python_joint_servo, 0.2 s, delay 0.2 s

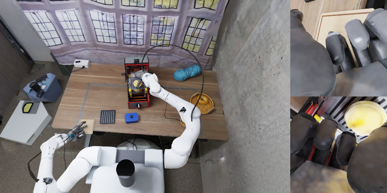R joints 9 -32 -69 -101 -32 -32 53, 636 15 239, 1 0 -100, -99 -12 -1, 92, tips -58 -114 236, -57 -224 235, -15 -137 142, 7 -135 145, 23 -142 130. L joints 106 39 -40 -110 -91 53 15, 326 421 58, 71 -69 -15, -9 12 -99, 53, tips -42 133 233, -41 197 234, -12 139 145, 10 140 147, 28 145 133. Camera -161 -49 1350, 52 0 -86, 4 -100 2
right.servo_j([0.161, -0.564, -1.199, -1.760, -0.559, -0.564, 0.923])
right.gripper.move(0.092)
right.move_thumb(-0.058, -0.114, 0.236)
right.move_index(-0.057, -0.224, 0.235)
right.move_middle(-0.015, -0.137, 0.142)
right.move_ring(0.007, -0.135, 0.145)
right.move_little(0.023, -0.142, 0.130)
left.servo_j([1.847, 0.681, -0.701, -1.928, -1.593, 0.917, 0.261])
left.gripper.move(0.053)
left.move_thumb(-0.042, 0.133, 0.233)
left.move_index(-0.041, 0.197, 0.234)
left.move_middle(-0.012, 0.139, 0.145)
left.move_ring(0.010, 0.140, 0.147)
left.move_little(0.028, 0.145, 0.133)

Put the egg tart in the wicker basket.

right.servo_j([0.138, -0.562, -1.209, -1.750, -0.568, -0.561, 0.896])
right.gripper.move(0.095)
left.servo_j([1.866, 0.674, -0.703, -1.931, -1.585, 0.920, 0.259])
left.gripper.move(0.056)
